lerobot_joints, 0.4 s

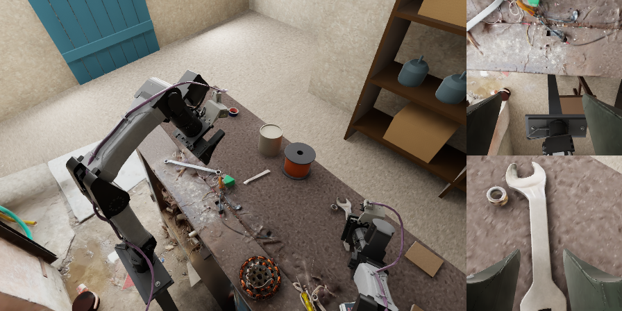R joints 19 140 99 15 -14 -5, 599 -61 29, 75 52 -42, 56 -83 -1, 46. L joints 11 86 109 -87 5 10, 279 357 288, 45 0 -89, -1 -100 0, 87. Camera -4 -133 845, 45 53 -72, 76 -65 0
{"right_j1.pos": 19.3, "right_j2.pos": 139.8, "right_j3.pos": 99.4, "right_j4.pos": 15.1, "right_j5.pos": -14.0, "right_j6.pos": -5.4, "right_grip.pos": 53, "left_j1.pos": 10.9, "left_j2.pos": 86.3, "left_j3.pos": 109.2, "left_j4.pos": -86.6, "left_j5.pos": 4.9, "left_j6.pos": 10.4, "left_grip.pos": 100}

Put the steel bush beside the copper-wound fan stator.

{"right_j1.pos": 28.0, "right_j2.pos": 143.2, "right_j3.pos": 116.1, "right_j4.pos": 3.6, "right_j5.pos": 6.4, "right_j6.pos": 3.3, "right_grip.pos": 53, "left_j1.pos": 10.9, "left_j2.pos": 86.3, "left_j3.pos": 109.2, "left_j4.pos": -86.6, "left_j5.pos": 4.9, "left_j6.pos": 10.4, "left_grip.pos": 100}
